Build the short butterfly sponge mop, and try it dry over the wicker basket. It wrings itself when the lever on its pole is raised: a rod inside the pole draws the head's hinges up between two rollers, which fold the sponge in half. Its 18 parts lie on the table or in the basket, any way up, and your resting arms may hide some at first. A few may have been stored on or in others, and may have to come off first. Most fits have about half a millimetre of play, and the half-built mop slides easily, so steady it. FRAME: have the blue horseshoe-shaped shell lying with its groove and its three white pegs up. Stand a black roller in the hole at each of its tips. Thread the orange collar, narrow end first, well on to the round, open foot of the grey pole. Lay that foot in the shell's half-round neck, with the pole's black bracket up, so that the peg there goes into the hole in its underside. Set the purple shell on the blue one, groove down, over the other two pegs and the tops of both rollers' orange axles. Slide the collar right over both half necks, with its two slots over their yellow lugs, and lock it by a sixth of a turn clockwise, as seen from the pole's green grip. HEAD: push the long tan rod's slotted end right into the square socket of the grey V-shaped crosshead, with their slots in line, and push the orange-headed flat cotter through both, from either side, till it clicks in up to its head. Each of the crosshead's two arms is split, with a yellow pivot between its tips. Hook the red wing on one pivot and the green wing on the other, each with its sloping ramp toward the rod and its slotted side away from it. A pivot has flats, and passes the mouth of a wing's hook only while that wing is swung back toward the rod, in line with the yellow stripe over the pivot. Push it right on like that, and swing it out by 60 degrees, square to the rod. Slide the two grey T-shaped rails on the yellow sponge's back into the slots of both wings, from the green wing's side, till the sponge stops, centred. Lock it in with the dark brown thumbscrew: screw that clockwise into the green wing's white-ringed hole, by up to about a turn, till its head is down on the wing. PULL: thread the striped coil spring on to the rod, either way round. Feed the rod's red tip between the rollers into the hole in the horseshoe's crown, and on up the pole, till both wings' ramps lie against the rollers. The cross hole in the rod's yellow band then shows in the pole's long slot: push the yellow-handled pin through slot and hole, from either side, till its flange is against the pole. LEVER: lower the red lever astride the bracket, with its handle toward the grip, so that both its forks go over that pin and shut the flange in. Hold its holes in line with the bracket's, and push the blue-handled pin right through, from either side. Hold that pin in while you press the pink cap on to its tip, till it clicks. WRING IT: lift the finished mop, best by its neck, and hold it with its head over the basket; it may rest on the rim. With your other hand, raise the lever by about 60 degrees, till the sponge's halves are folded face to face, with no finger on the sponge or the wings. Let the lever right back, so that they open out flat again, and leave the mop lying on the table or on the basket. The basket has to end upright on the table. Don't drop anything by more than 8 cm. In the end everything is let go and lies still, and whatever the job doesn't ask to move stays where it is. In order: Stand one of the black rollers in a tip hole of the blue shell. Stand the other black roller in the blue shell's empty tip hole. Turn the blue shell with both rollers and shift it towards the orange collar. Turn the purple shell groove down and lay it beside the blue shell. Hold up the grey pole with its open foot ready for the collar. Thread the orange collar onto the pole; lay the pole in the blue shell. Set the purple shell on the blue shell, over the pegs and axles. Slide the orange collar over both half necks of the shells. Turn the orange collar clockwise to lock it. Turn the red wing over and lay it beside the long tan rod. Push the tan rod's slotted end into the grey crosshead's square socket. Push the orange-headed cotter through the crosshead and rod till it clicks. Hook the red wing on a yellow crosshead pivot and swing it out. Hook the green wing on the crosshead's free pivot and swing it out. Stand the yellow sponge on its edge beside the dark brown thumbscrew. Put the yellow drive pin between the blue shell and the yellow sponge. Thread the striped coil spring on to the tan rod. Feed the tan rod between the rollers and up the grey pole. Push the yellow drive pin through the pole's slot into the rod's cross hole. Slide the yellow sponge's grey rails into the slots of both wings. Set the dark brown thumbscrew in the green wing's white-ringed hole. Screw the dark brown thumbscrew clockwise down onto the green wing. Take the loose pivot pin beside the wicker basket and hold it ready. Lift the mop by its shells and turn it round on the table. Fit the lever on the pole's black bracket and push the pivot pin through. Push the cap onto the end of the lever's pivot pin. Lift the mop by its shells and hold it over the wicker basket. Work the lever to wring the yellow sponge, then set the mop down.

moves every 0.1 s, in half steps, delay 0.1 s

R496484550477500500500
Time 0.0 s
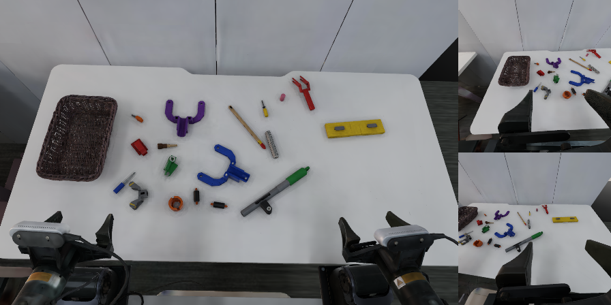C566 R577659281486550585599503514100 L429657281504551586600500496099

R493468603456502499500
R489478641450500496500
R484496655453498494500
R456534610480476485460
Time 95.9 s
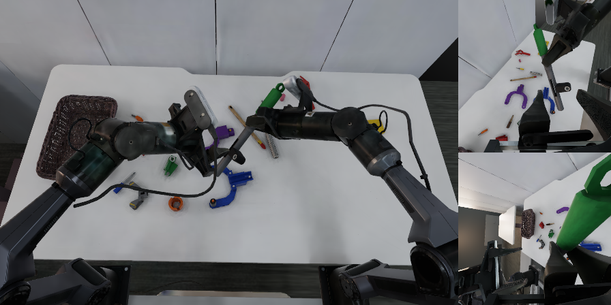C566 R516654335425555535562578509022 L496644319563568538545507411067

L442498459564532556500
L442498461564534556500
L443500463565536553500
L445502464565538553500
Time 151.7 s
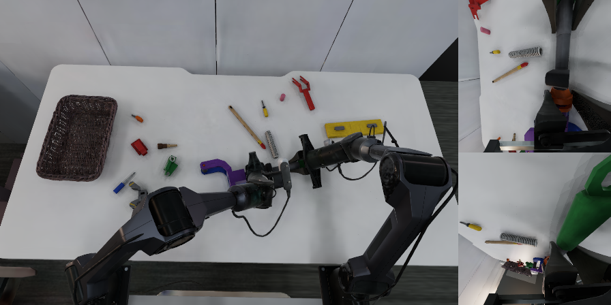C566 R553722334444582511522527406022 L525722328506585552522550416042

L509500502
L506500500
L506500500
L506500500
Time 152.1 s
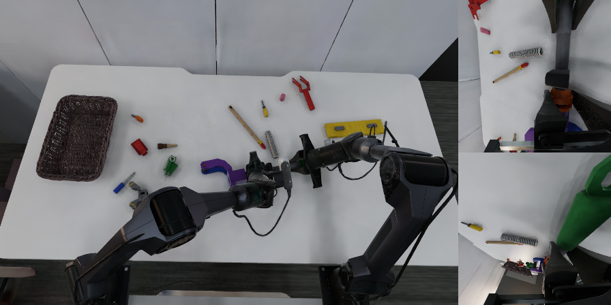C566 R554722334445583511522527406022 L526722328505585552521550416042

L504500501
L504500501
L504500499
L504500499
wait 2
L506500499500502500490
L510500498500504500490
L510500498
L507500496
L505500497
L505500497
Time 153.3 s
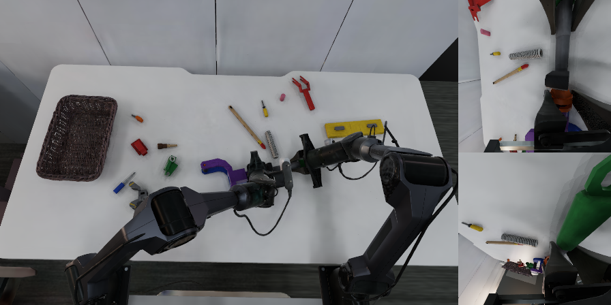C566 R554722334445583511522527406022 L526722328505585552520550416042

L503500497
L503500497
L503500497
L503500497
L503500497
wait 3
L503500495
L505500495500502498490
L505500495
L505502495
L505502495
L505502495
L505500495
L503500495
L503500495
L503502495
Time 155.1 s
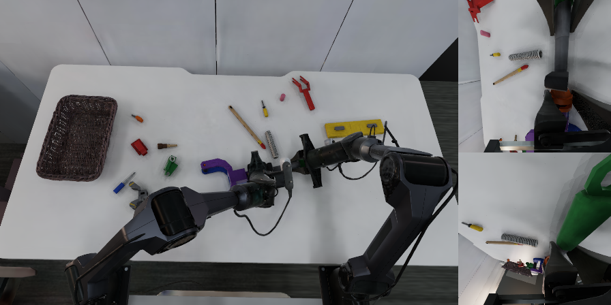C566 R554722334445583511522527406022 L527722328506585552520550416042

L503500495
L501500496
hold
hold
hold
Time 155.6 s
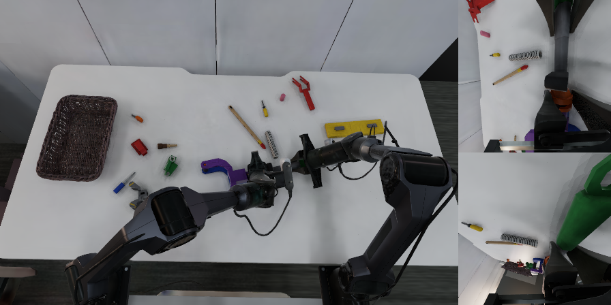C566 R554722334445583511522527406022 L527722328506585552520550416042

L499500496
L499500494
L499498494
L498498499
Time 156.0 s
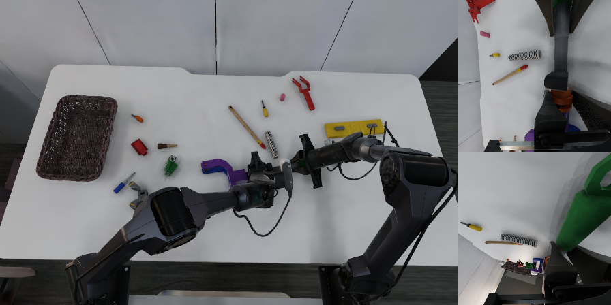C566 R554722334445583511523527406022 L527722328507585552520550416042

L497498503
L496502501
L498504500
L498502499
L497502497
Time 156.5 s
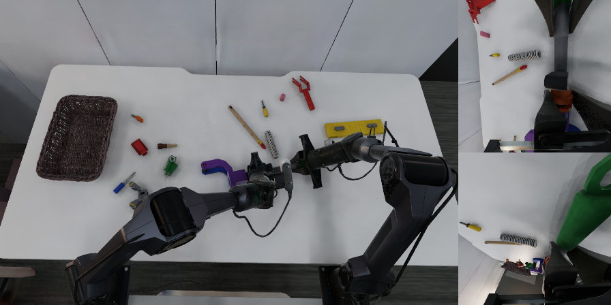C566 R554722334445583510523527406022 L527722327507585552520550416042

L497500497
L495498497
L496498499
L495498503
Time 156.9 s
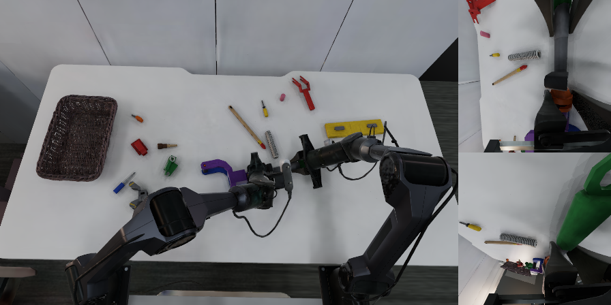C566 R554722334445583510523527406022 L527722327507585552520550416042

L494502501
L494504501
L496502499
L495502497
L491502498
L487500499
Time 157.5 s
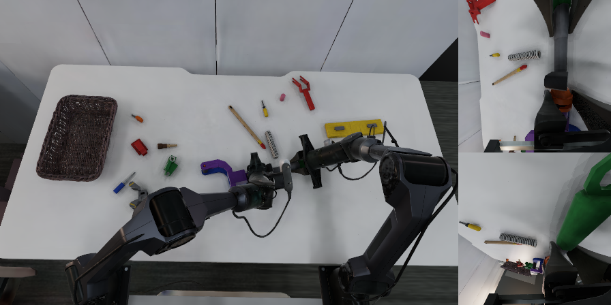C566 R554722334445583510523527406022 L527722327507585552520550416042

L485500500
L484500500
R505500503 L486500502
R505500503 L486500503
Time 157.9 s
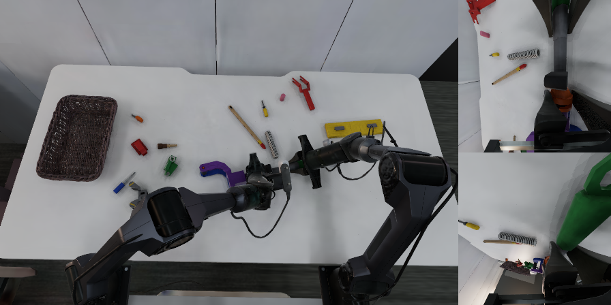C566 R553722333444583510524527407022 L526722327508585552520550416042

R505500503 L486500503
R505500503 L488500503
R505500503 L486500503
R502500501 L486500503
L488500503
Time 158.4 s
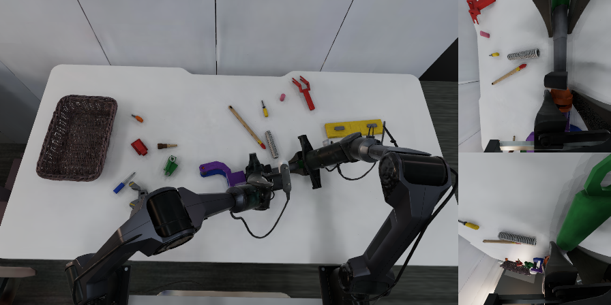C566 R553722333444582509524527407022 L526722326509585552520550415042

R503500503 L489500505
R503500503 L491500504
R503500503 L493500504
R503500503 L493500504
R503500503 L493500504
L493500504
L493500504
L495500503
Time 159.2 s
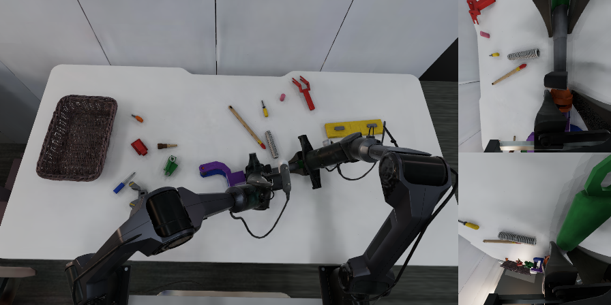C566 R553722333444582509523526406022 L525722327508585552519550416042

L494500501
L494500501
L494502501
L496500501
L496500501
L496502501
L496500501
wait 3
L494500500499496502490
L491500498499492502490
L487500497499490504490
R497500497 L495498495498490500490
R492500494 L503500497497492497490
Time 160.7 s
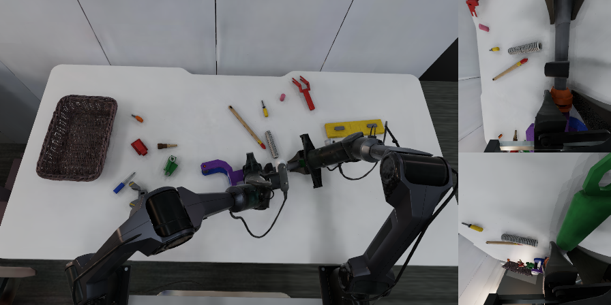C566 R554722334445582511522527406022 L523722327504585552520551416042

R494500493 L502500501497492497490
R494500493 L504504501499494496490
R497500495 L506506500499494496490
R497500495 L508506498499494496490
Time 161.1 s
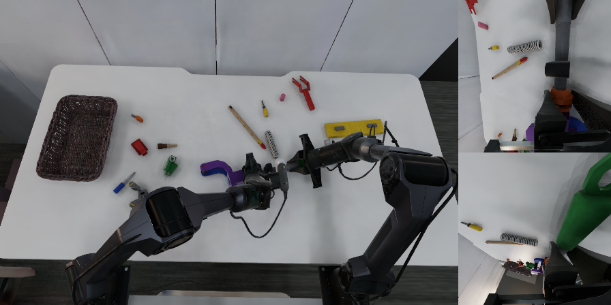C566 R554722334444582511522527406022 L522722327503586552521550416042

R497500495 L507504494499494496490
R497500495 L507500496499496496490
R497500495 L508498498499496496490
R497500497 L508500500
R499500496 L508502500
R499500496 L508504500
R499500496 L508502500
R499500496 L509502502
L508502500
L508502500
L509502502
L507502502
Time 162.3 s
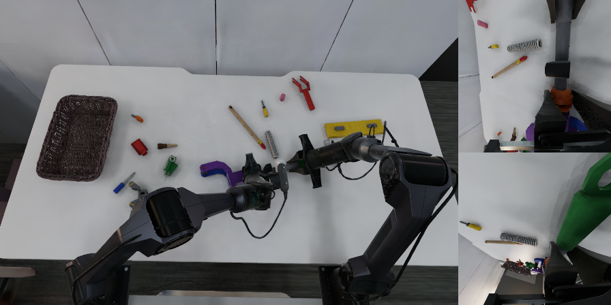C566 R553722334444582510523527406022 L522722326502586552521550416042

L506502500
L506500500
L506500500
L506500500
L504500501
L504500501
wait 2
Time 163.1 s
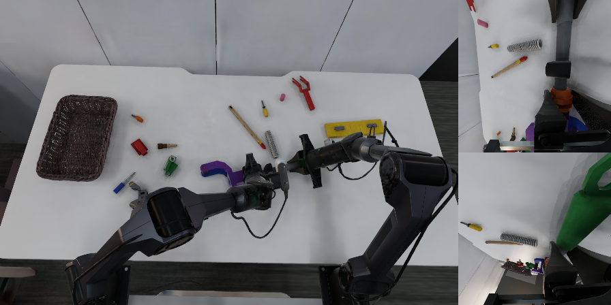C566 R554722334445583511522527406022 L522722326502586552523550416042

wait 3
L497500497
L491500496
L486502495
L482502492500500498490
L477500491
L475502492
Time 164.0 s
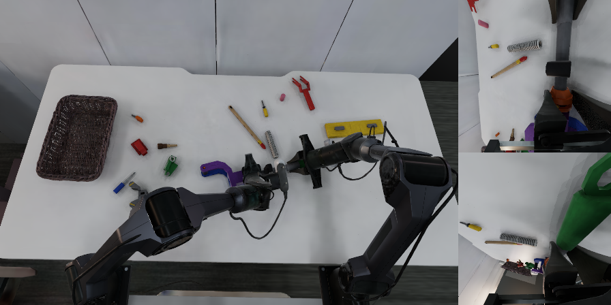C566 R554722334445583510523527406022 L522722326504586552523550416042

L480502493
R501500504 L482502494
R503500503 L482502494
R503500503 L482502494
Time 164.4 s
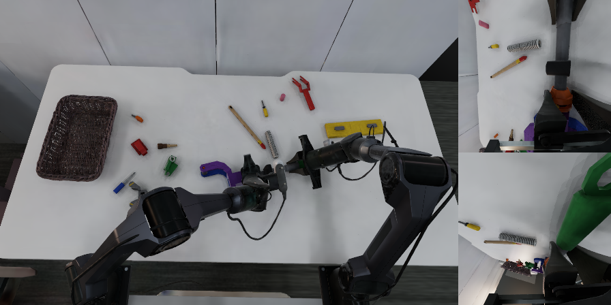C566 R553722333444583510523527406022 L522722326505585552524549416042

R501500504 L482502494
R503500503 L483502496
R503500503 L485502498
R505500505 L487502499
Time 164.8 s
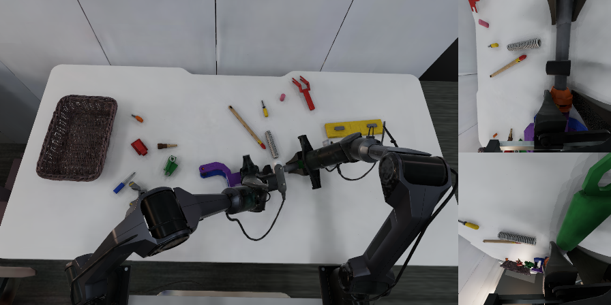C566 R553722333444582509523526406022 L521721325506586551524549416042

R505500505 L490502501
R505500505 L490502501
R505500505 L490502501
R505500505 L492502500
R505500505 L492502500
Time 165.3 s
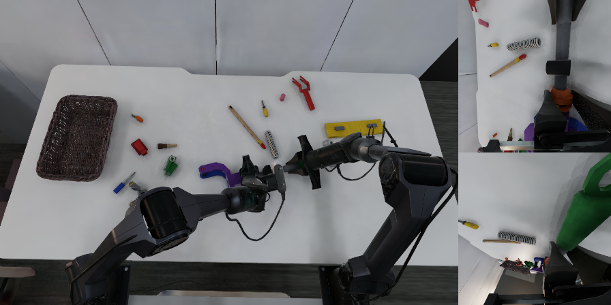C566 R553721333444582509523526406022 L521722325505586551524549416042

R503500503 L496500501
R503500503 L496500501
R503500503 L496500501
R503500503 L496500501
R503500503 L496500501
R503500503 L496500501
R503500503
R503500503
R503500503
R503500503
R503500503 L498502500482500494490
L498502499462500489490
R503502503 L500504498446502483490
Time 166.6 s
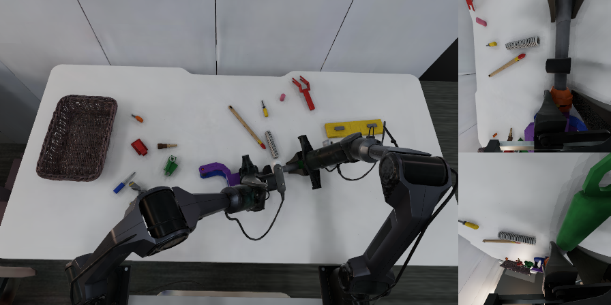C566 R553721333444582509523526406022 L521721324506588547524545414042

R503502503 L501504496439500481490
R503502503 L501502496439502481490
L500502494440502482490
L500504494460502490490
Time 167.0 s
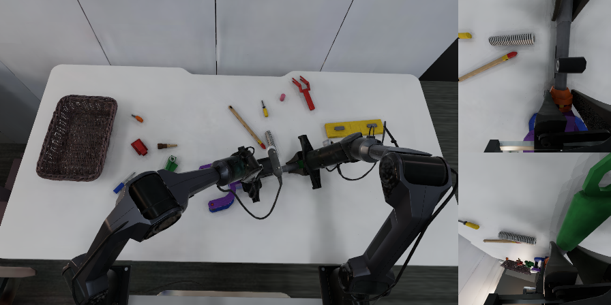C566 R553721333443582509523526406022 L521721324516597517528512405042

L499504496478502495490
L498504499492502500490
L498506499
L498506499
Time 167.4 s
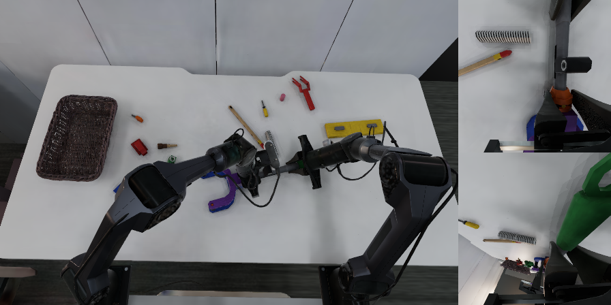C566 R553721333443582509524527407022 L521721324520598504528499404042

L498504499
L498504500
L498504500
L498504500
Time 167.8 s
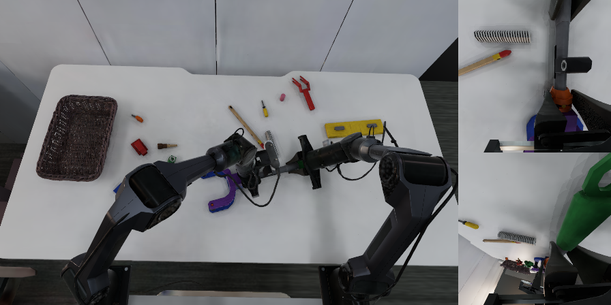C566 R553721333443582509524526406022 L521721324519598504527498404042

hold
hold
L498502500500500500514
L498502500500500500510
L498502500500500500507
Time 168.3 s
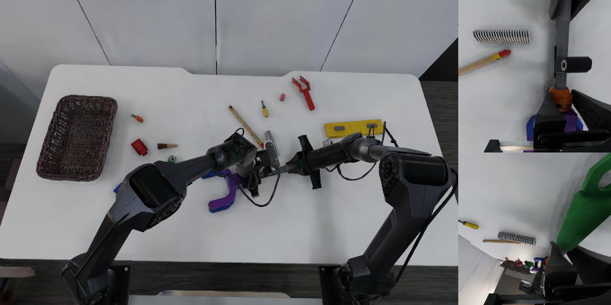C566 R555722334445583511522527406022 L519722323517599501528496404052

R488496493497496503490 L513496509507500494500
R482496488497494503490 L525492508508500492500
R482496488497494503490 L525492508508500492500
R482496488497494503490 L522492505506500492500
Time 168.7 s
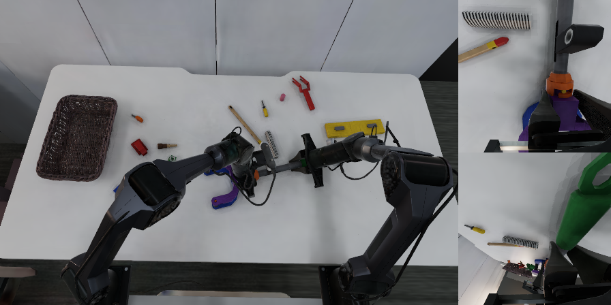C566 R555722335446583512521528406022 L517722323515599500528496404051

R485496489497494503490 L520492505506502492500
R485496489497494503490 L516492504505500495500
R487498491497496503490 L513492503
R489498490 L511492501
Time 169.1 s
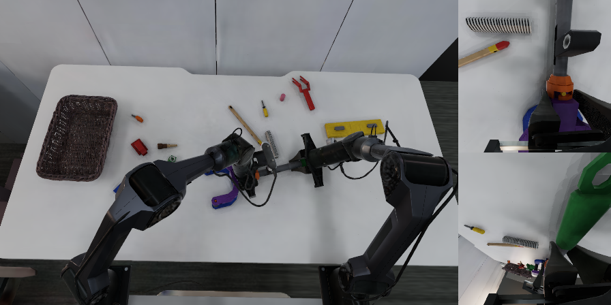C566 R555722335446583512522527406022 L518723323517599502528497404051

R489498490 L509492502
R490498492 L507494502
R492498492 L506494500
R494498493 L505494503
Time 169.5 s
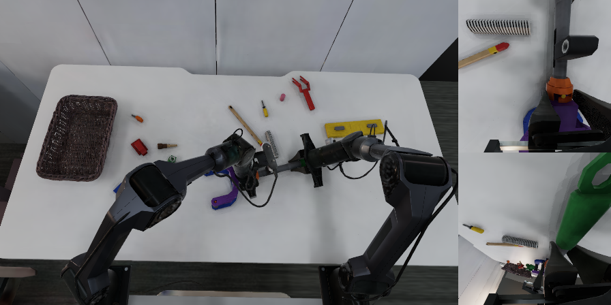C566 R555722335446584511522527406022 L519723323517599502528497404051

R497498495 L503494503
R497500495 L503494503
R497500497 L499496504
L499498504
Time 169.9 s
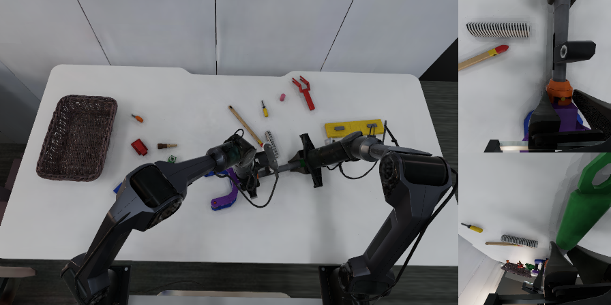C566 R554722335446583511523527406022 L520722323517598502527497404051

L497498503
L497498503
L497500503
L497500503
L497500503
L497500503
L497500503
hold
L497500503520500505500
L497500503538500511500
L499502502552500516500
